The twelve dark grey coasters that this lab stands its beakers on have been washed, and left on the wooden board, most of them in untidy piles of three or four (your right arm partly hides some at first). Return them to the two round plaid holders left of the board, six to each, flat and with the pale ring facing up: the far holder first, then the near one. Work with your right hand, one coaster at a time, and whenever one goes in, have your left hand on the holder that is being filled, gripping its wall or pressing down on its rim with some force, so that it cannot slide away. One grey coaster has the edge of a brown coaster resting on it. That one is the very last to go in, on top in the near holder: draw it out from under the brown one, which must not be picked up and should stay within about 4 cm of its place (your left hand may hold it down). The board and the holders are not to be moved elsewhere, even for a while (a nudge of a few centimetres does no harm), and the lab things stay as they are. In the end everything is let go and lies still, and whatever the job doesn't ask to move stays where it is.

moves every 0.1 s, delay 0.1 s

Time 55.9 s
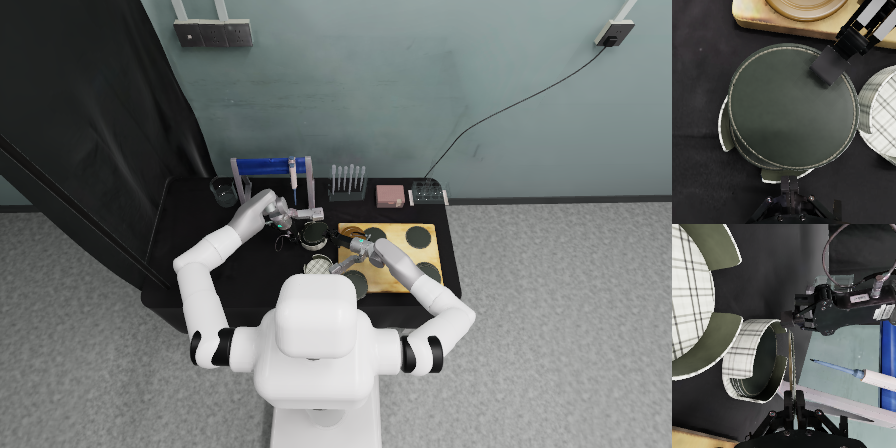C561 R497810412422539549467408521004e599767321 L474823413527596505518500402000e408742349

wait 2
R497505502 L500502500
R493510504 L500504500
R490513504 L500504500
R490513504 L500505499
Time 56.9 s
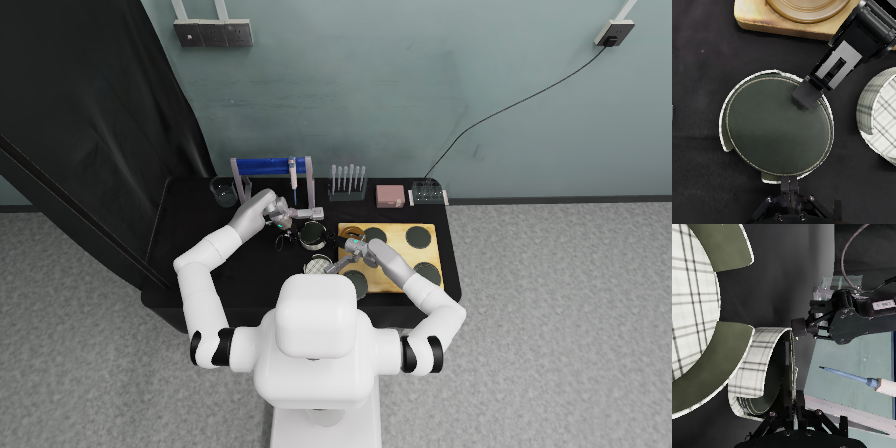C561 R493817415422539549467408521004e593769323 L474824414527596505518500402000e409743349

R500499499501499500510 L499504498
L499504498
R509500495 L499504498
R517501490 L499504498
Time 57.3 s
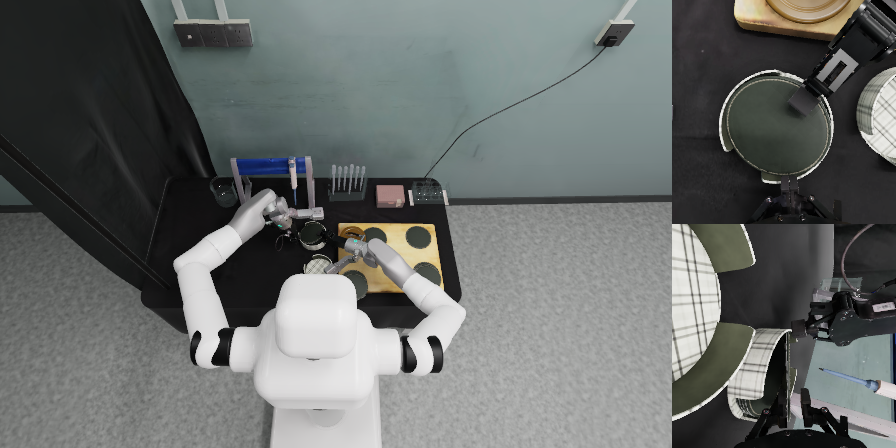C561 R493816414421539548467408520015e594769323 L474824414527596505518500402000e409743349

R525492485499501500500 L499504498
R528482482 L499504498
R530485467500510500500 L499504498
R530495452500518499500 L499504498
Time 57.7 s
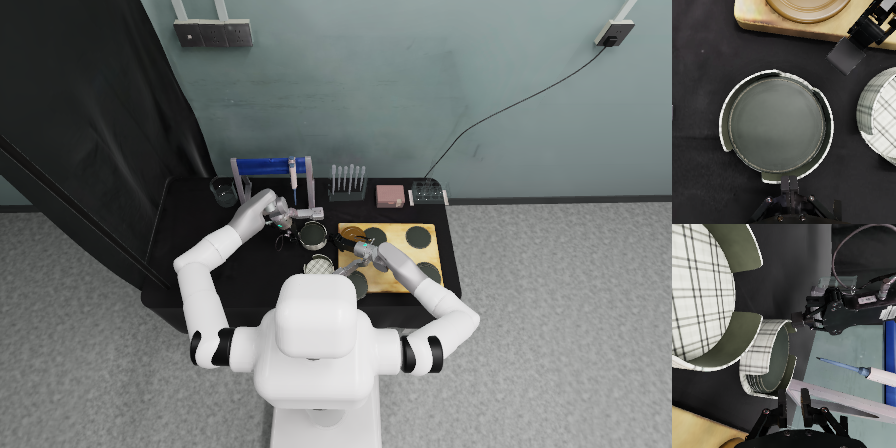C561 R503812408423539551468408521015e603766316 L474824414527596505518500402000e409743349

R524505435498520500500 L499504498
R523507436498521500500 L499504498
R522509435498521500500 L499504498
R522509435497521500500 L499504498
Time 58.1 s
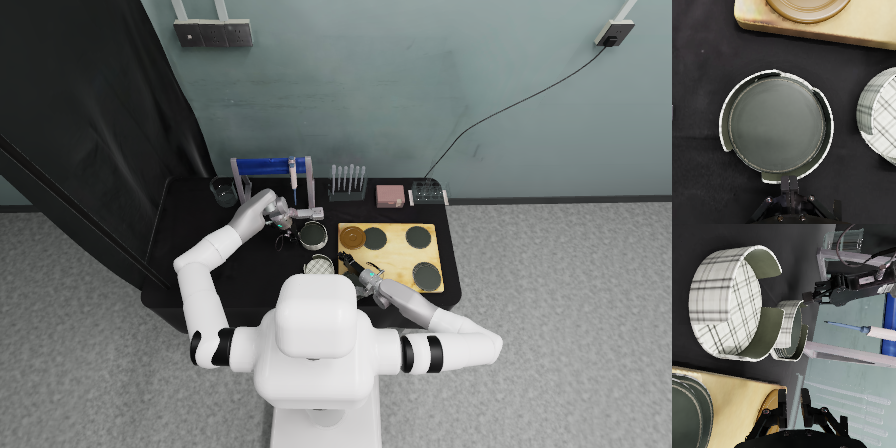C561 R514812388444539573475408530015e613762297 L474824414527596505518500402000e409743349

R523510435497521500505 L499504498
R523510435497522501505 L499504498
R520510439497520501500 L499502498
R517509443497519501500 L499499498
